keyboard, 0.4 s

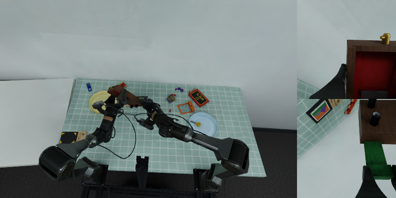R 15 736 443, -34 47 81, -72 -69 10, 29. L -131 729 485, 26 -18 95, 65 -70 -31, 86. Camera 1025, 2 85 53, 100 -3 0

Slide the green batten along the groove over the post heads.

R> a3 f3 w1 x12 L> a1 f1 x12
